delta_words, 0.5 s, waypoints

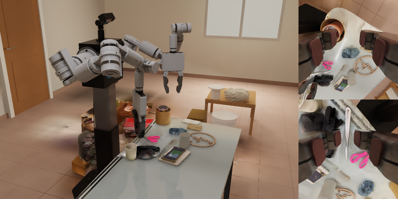R -61 815 1593, -1 100 0, -31 -1 95, 41. L 170 653 1962, 1 100 0, 100 -1 2, 69. Camera 895, 0 34 94, 100 0 0

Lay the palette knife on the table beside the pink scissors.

R right 0 tipaway 0 open 1 L right 15 up 4 away 26 ccw 1 close 1
